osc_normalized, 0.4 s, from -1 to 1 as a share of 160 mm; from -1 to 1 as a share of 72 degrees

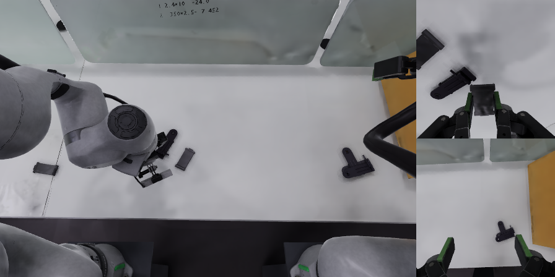R 351 -365 404, 48 1 -88, -1 -100 -1, 90. L 333 197 68, 24 12 -96, -47 88 -1, 34. Camera 3 2 849, 43 1 -90, 0 -100 -1

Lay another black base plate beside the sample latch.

[0.000, 0.000, 0.000, 0.000, 0.000, 0.000, -0.99, -0.108, -0.400, -0.048, -0.004, 0.017, -0.433, 1.00]
